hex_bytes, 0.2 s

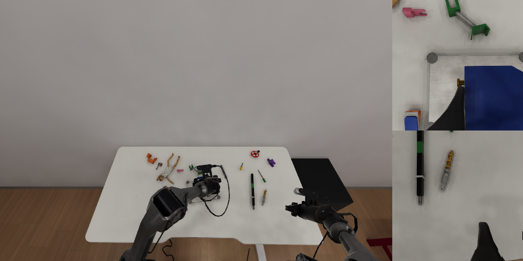R 436 835 264, 0 91 41, 98 8 -18, 35. L 34 892 429, -9 86 50, 99 2 16, 74. Camera 1019, -1 75 67, 100 2 0

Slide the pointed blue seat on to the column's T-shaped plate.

800800800800800800A338097FE8068008008004E1
